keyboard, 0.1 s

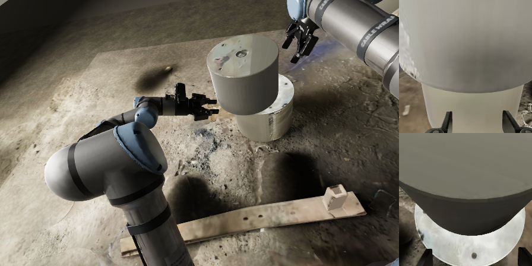R 184 528 715, -50 87 -5, -9 1 100, 88. L -102 683 687, 94 34 9, 10 0 -100, 56. Camera 848, -19 76 62, 97 24 0

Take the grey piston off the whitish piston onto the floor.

L> d1 x1
